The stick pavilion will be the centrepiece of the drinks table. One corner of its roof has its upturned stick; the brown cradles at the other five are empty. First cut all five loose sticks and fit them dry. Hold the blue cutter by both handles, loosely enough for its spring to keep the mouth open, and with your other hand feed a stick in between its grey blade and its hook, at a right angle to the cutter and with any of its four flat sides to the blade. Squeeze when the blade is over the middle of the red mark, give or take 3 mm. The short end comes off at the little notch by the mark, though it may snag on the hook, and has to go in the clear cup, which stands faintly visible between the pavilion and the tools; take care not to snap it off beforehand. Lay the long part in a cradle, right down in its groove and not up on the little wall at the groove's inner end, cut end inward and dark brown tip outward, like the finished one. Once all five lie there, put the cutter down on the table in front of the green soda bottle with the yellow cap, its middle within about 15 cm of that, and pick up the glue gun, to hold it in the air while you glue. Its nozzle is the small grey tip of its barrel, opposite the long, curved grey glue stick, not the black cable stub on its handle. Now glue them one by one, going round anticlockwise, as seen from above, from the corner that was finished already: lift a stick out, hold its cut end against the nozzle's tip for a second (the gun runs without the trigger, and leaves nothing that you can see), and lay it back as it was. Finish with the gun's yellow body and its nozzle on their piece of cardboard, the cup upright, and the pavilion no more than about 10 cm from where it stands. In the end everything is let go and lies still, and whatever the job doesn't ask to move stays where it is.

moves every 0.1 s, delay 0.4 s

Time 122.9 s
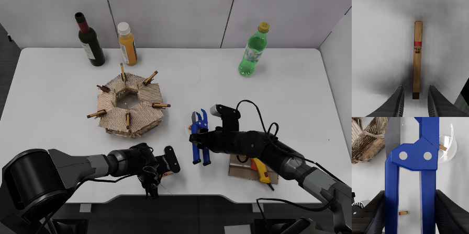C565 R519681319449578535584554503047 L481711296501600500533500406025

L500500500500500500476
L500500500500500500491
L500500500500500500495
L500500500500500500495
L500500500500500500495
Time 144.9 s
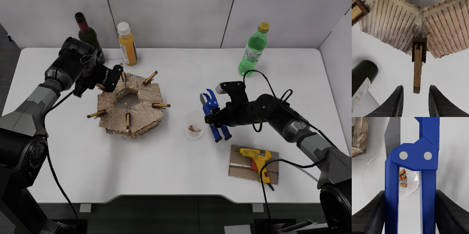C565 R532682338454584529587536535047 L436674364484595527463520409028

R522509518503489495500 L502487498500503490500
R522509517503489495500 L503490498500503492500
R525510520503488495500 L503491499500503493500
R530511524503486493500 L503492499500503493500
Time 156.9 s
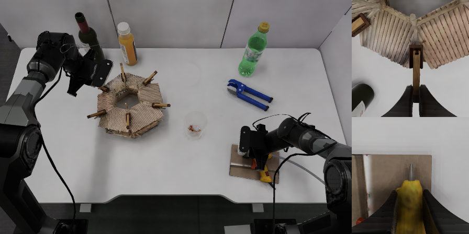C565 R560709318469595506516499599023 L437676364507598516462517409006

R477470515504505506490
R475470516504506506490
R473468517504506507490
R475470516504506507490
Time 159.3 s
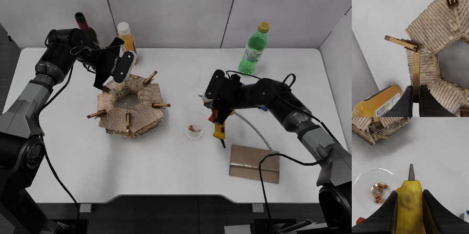C565 R525668344449579534539486591023 L465662365535589528457542420006

R500497500 L534499498502502493495
R500497500 L537498498502503492495
R500498500 L543498497503504491495
L534498498502504493495
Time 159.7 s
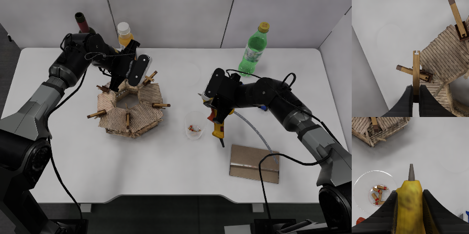C565 R525668345449579535540486591023 L477662364541587528455546423006

L530498497502503493495
L527498497501503493495
L527497497501503493495
L524498496501503494495
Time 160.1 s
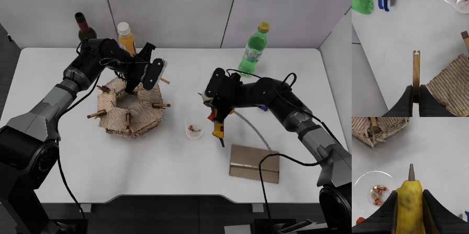C565 R525667345449578535540485591023 L489663362548583528455550426006

L518497498501502495495
L514496498501501496495
L512496497
L511496496
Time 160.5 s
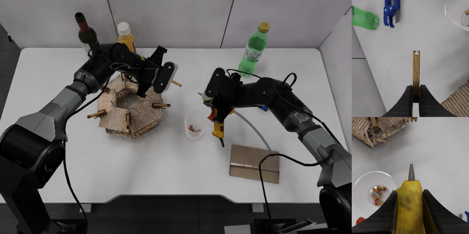C565 R525667345449578535540485591023 L497664360553581526456553427006

L511496496
L510496496
L508496496
L506496498
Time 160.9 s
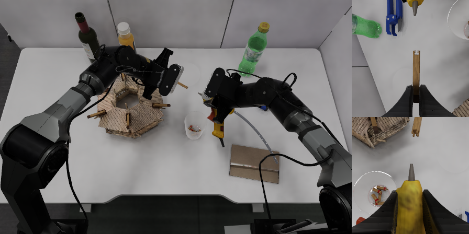C565 R525667345449578535540485591023 L501664359556579525456554429006

L503497500
L502497501
L501496501
L501497501
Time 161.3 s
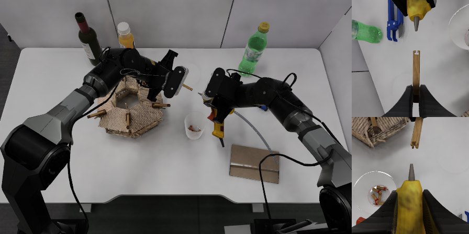C565 R525667345449578535540485590023 L504664357557579525456554428006

L501497501
L500497501
L500497501
L500497501
L500497500
L500497500
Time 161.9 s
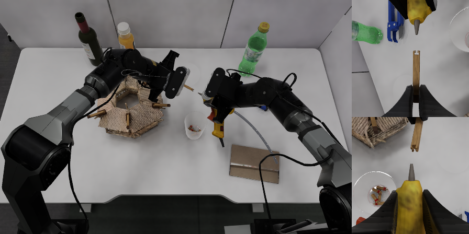C565 R525667345449578535540485590023 L505663357557579525456554428006

L500498500
L500498500
hold
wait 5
L502500498
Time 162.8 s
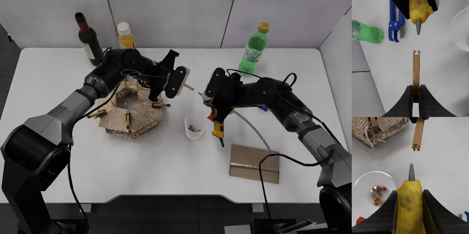C565 R525667345449578535540485590023 L505663357557578526457555428006

L504500495
L505499494
L506500494
L505500496
L504500497
L502500498
hold
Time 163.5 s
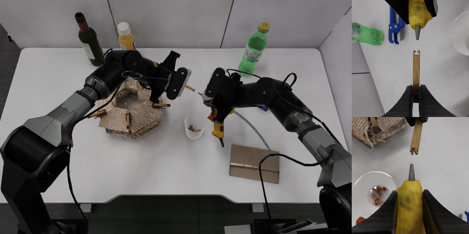C565 R525667345449578535540485590023 L506663356557578526457555428006

hold
hold
hold
L500501500
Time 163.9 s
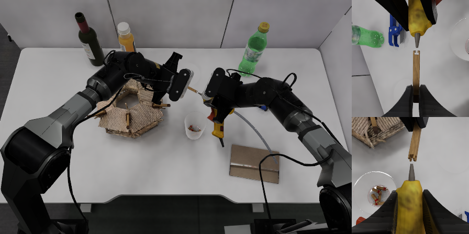C565 R525667345449578535540485590023 L507663355557578525457555428006

L501501499
L502501498
L503500498
L503499498
L503499499
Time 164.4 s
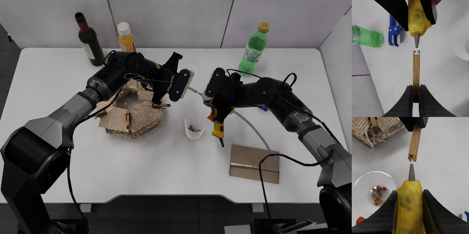C565 R525667345449578535540485590023 L507663355557578526457555428006

L503499499
L502499499
L502499499
L502499499
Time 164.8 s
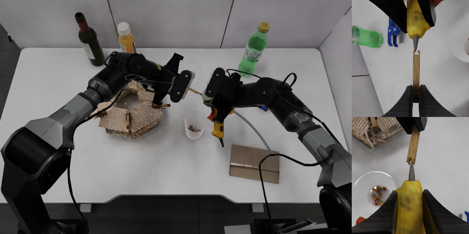C565 R525667345449578535540485590023 L508663354557578526457555428006

L502499499
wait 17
L495500504
L488501508
L476500511500499501495
L464499514499496503495
L453499514499494506495
L446501513498493509495
L444504511498493510495
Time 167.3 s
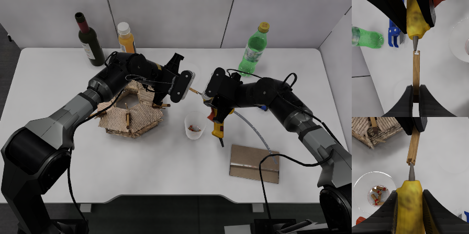C565 R525667345449578536540485590023 L508663354557578526456555429006

L443506509497493511495
L442507508496493511495
L442507507495493511495
L441506507496494511495
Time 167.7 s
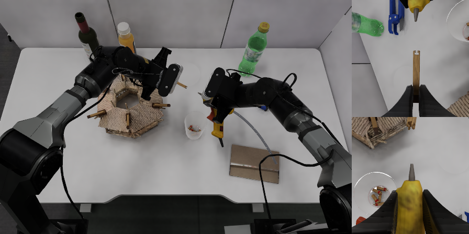C565 R525667345449578535540485590023 L498660357553580528457554427006

L440505507496494510495
L441503508497494510495
L441501508498494510495
L442500508499494510495
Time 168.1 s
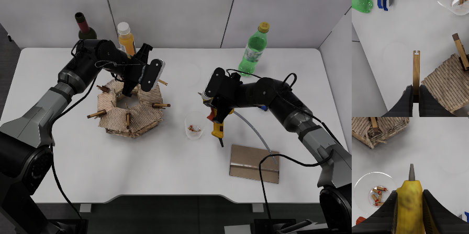C565 R525667345449578535540485590023 L484660359544585528457548423006

L442499507500494509495
L441500507500493510495
L441501506499493511495
L441503504498493511495
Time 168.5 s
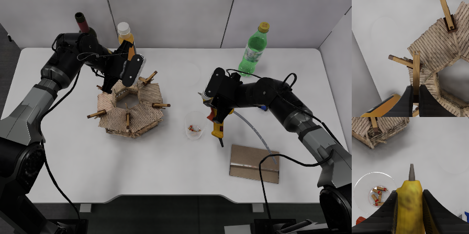C565 R525667345449578535540485590023 L469660362535589528458542420006

L443510502496493514495
L447515500494493515495
L455516499493493514495
L467521498492494512495
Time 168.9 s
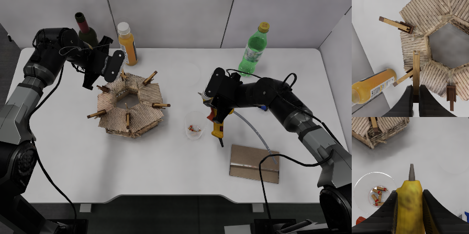C565 R525667345449578535540485590023 L454659364526592531460539417006

L476525497491495510495
L482526497491496509495
L485520498493497507495
L486517498495497505495
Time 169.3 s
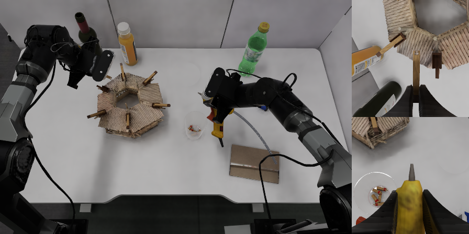C565 R525667345449578535540485590023 L443661364513595529459532414006

L486515499496498504495
L486516499496498503495
L487516499496498503495
L486516499497498503495
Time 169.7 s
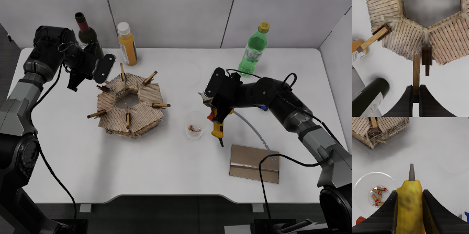C565 R525667345449578535540485590023 L440666364506597524460524411006

L486517499497498503495
L485518500498499503495
L485516500498499503495
L485513500498499503495
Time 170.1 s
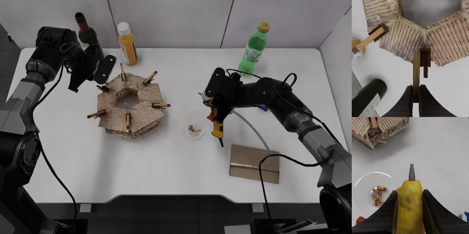C565 R525667345449578535540485590023 L440668364506597522460523411006

L485511500498499503495
L485510499497499503495
L486510499497499503495
L486510499497499503495
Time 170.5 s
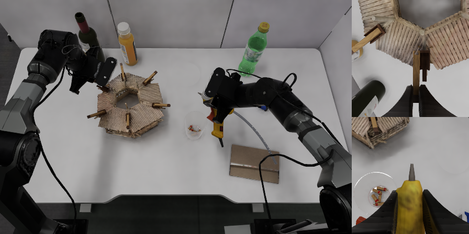C565 R525667345449578535540485590023 L440670364506597522461523411006

L488508499498499503495
L491505499
L495503499
L498501499
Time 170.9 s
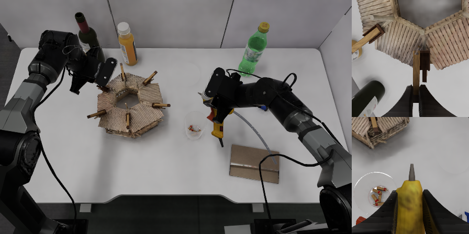C565 R525667345449578535540485590023 L440671364505597522460522411006

hold
hold
hold
hold
